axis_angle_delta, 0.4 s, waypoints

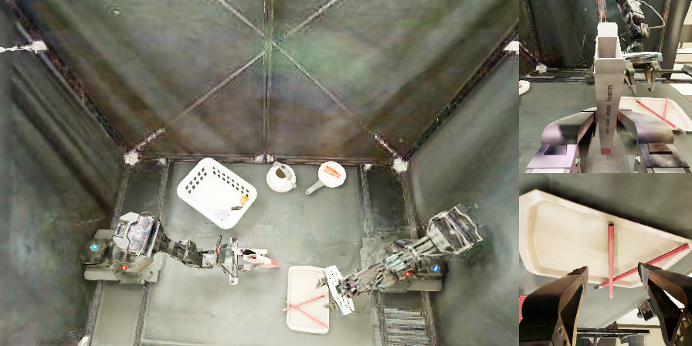R -123 -212 61, -12 35 -93, -94 -35 -1, 51. L -21 4 128, 5 -100 -5, -100 -5 0, 16. Camera -224 2 1234, 44 1 -90, 3 -100 0

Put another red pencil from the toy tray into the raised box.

right position: 0.2 -0.6 -4.8; rotation: -0.90 -0.35 -0.26 0.1; gripper: 2.7
left position: 0.0 0.0 0.0; gripper: 0.0
